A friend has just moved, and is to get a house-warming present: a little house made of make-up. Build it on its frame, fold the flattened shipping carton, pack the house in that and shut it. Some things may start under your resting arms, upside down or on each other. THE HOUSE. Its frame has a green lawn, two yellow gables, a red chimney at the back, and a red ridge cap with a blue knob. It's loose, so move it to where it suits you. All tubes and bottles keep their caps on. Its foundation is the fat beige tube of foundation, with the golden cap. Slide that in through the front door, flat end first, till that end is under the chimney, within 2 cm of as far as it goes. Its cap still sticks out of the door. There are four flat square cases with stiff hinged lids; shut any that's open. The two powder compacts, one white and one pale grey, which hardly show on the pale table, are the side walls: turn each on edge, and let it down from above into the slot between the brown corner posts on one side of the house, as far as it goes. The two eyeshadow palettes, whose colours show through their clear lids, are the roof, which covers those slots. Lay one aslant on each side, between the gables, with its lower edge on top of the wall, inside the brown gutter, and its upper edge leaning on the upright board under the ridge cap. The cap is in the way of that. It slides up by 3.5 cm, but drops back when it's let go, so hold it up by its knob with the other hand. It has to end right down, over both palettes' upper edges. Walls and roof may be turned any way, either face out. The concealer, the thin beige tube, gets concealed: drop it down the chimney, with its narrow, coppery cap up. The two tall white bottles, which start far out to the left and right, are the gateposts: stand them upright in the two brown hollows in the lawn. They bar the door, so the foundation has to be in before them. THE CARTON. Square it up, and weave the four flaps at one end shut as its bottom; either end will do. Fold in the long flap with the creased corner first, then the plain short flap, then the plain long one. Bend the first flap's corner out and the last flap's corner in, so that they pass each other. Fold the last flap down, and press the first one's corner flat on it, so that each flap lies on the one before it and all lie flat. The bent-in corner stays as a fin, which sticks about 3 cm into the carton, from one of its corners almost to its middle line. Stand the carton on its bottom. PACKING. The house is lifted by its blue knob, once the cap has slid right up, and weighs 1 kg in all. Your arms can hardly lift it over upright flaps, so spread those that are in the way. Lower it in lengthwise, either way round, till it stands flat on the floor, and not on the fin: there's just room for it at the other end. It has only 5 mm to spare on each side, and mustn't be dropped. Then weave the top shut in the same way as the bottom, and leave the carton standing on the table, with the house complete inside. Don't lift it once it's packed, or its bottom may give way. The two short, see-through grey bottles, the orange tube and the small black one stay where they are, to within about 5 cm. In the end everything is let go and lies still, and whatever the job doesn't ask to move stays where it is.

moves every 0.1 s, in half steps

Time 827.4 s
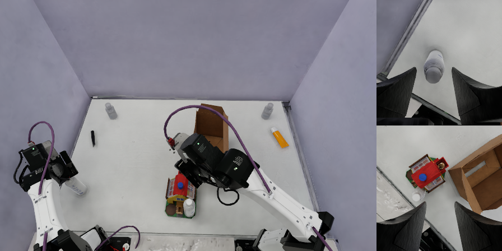C556 R494672325461581544564490576046 L369705335468580550583499555061

R544444570513538489500 L505522493
R548444579515542490494 L505522493
R553448581516544488494 L505522491
R553456572516542488495 L505522491
